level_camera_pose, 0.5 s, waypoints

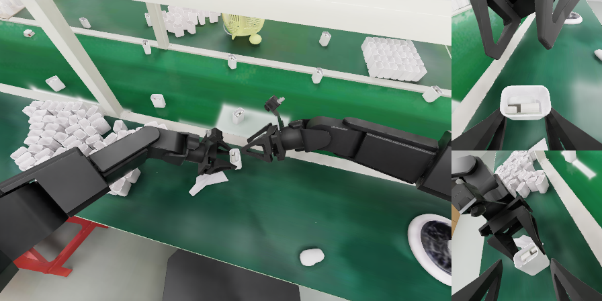R 59 448 272, -87 48 10, 36 49 79, 54. L 18 510 261, 91 41 -1, 0 -2 -100, 42. Base. Camera 593, 0 87 50, 100 0 0
R515612318413548510536549579054 L504627315591541499500498400042 B500500500

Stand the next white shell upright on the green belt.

R520617317423564505563575520055 L503625315582558499500499400030
